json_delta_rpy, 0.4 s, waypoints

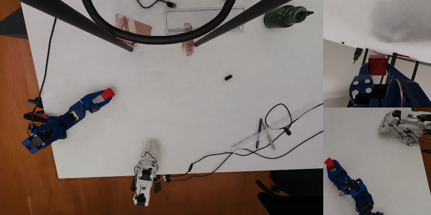R 232 154 55, 75 53 -38, -64 72 -26, 30. Camera 448 292 767, 0 -25 -97, 100 0 0

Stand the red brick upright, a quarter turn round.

{"arm": {"position": {"x": 6.8, "y": -41.1, "z": 6.2}, "rotation": {"roll": -24.3, "pitch": 3.9, "yaw": 3.1}, "grip": 0.00}}
